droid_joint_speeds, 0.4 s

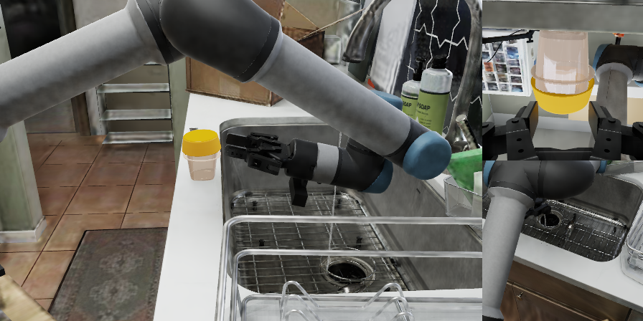R joints -214 -22 54 -20 -75 -5, 502 -100 317, -63 74 21, -76 -64 -3, 47. Camera -108 -659 648, 68 61 -40, 66 -75 0

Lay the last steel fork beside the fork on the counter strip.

[0.00, -0.01, -0.01, -0.02, 0.00, 0.01, 0.45]
